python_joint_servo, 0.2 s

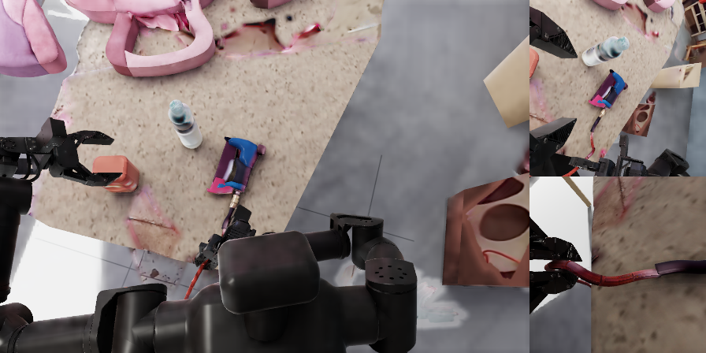R joints -35 -17 87 -121 -138 -33 -69, 153 184 55, -16 50 -85, -53 -77 -36, 12. L joints 7 78 24 -107 36 29 -81, 410 352 312, 18 -68 -70, -97 -26 0, 92. Camera 46 -6 1209, 30 -2 -95, -7 -100 -1
right.servo_j([-0.616, -0.288, 1.522, -2.113, -2.415, -0.576, -1.202])
right.gripper.move(0.012)
left.servo_j([0.123, 1.354, 0.419, -1.862, 0.627, 0.499, -1.405])
left.gripper.move(0.092)

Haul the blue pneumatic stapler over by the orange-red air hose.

right.servo_j([-0.636, -0.288, 1.538, -2.106, -2.436, -0.588, -1.182])
right.gripper.move(0.009)
